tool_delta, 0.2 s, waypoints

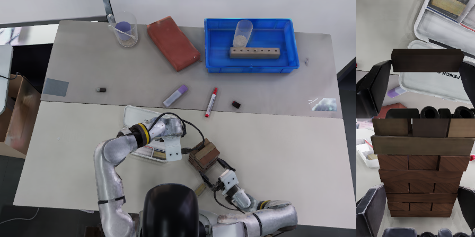R 103 1050 241, -63 15 76, 77 2 64, 70. L -34 980 327, -5 98 19, -99 -2 -15, 69. Camera 1086, 0 93 37, 100 0 0

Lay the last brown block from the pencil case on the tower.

R500500500500500500487 L518426436494512448487
